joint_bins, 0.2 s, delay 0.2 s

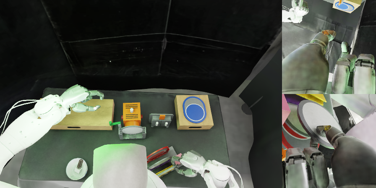R joints -56 -53 126 128 -122 9 38, 218 -225 160, -8 52 -85, -91 -38 -15, 3, tips -41 -88 192, -41 -98 191, -26 -78 97, -6 -80 91, 13 -87 80. L joints 124 -73 -34 107 -67 -7 21, 450 142 382, 9 -72 -69, 88 -27 39, 26, tips -45 79 194, -44 112 194, -25 78 97, -4 81 92, 15 85 82. Camera 48 -43 1220, 48 0 -88, 4 -100 2

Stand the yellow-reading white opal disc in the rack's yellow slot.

128 130 126 128 126 124 127 0 128 128 128 128 128 128 128 128 128 128 128 128 128 128 128 128 128 128 128 128 128 128 75 128 128 128 128 128 128 128 128 128 128 128 128 128 128 128
